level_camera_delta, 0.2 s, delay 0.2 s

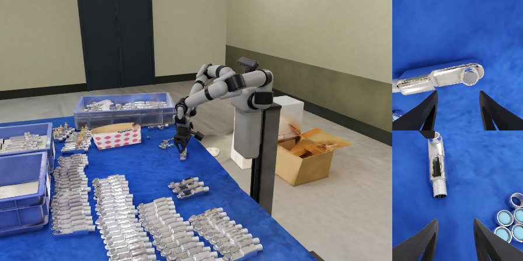R -80 731 1879, -13 66 -74, -98 2 19, 40. L -73 727 1709, -4 100 8, -27 7 -96, 47. Camera 787, 0 34 94, 100 0 0

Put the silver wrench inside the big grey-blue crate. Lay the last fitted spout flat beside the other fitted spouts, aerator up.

R468479588545537484501 L501496511494443504501
